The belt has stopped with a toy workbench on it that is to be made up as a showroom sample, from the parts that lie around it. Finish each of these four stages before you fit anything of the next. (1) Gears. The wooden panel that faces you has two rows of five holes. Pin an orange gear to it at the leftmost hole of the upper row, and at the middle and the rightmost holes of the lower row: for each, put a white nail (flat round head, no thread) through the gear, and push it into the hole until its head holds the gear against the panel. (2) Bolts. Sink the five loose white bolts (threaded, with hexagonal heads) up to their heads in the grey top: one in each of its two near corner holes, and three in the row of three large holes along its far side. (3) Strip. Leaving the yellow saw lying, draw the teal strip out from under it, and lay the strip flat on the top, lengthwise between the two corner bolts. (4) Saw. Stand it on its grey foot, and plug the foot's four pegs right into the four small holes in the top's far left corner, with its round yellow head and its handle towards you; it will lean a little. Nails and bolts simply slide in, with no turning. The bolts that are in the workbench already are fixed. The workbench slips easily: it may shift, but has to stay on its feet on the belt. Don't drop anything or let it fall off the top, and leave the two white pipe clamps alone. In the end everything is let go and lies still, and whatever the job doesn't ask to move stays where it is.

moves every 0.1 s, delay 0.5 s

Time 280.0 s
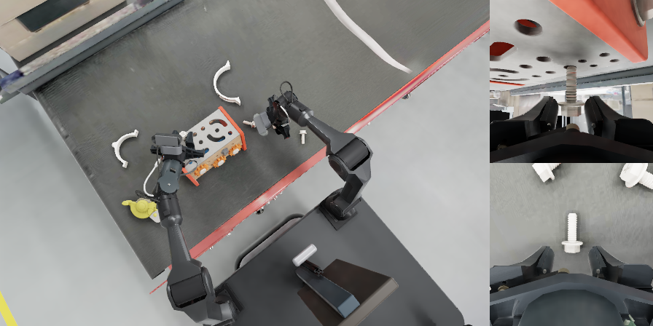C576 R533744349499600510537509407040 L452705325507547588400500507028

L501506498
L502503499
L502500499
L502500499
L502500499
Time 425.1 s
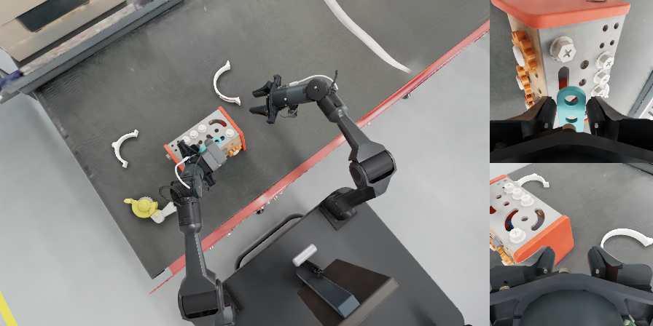C576 R508703351420559514517500599039 L467705308501579562446449566033

L502495496
L502494496
L502495496
L502495496
L502495496
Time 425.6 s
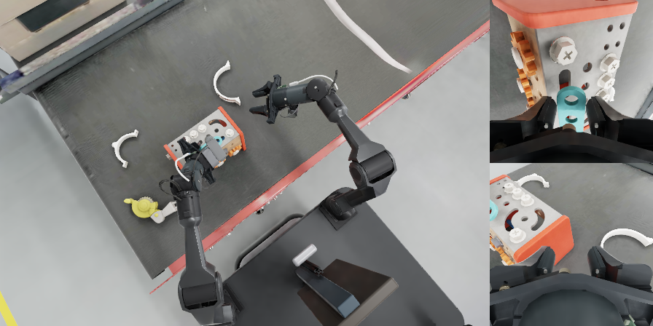C576 R508703351420559514517500599039 L467708309502581559446452569033

L502495496
L502495496
L502495496
L502495497
L501495498
L501495498
L501495498
L501495499
L501495499
L501495499
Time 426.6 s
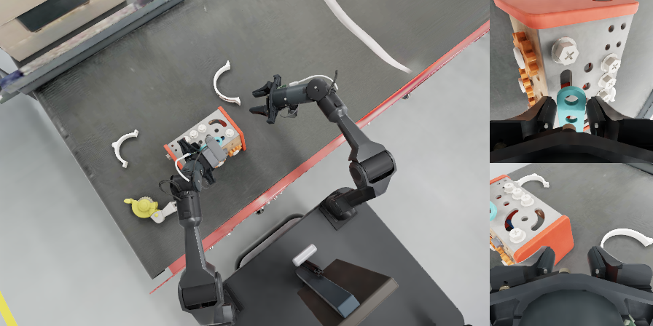C576 R508703351420559514517500599039 L467708309502581558446452569033

L501495499
L501495499
L501495499
L501496499
L501496499
L501498499
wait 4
L500504503499500500490
L499508504497500500490
L499510506496500500490
